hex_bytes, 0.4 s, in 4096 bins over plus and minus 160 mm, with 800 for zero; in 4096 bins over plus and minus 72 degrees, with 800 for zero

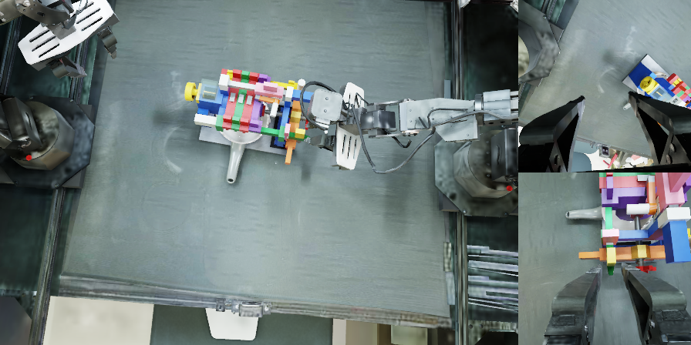R 100 881 285, -65 75 13, 18 -2 98, 22. L -278 767 375, 11 99 4, 85 -12 52, 50. Camera 1031, 0 97 23, 100 0 0

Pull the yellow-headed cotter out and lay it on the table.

80580788F800800800A7D80080080080080080034C
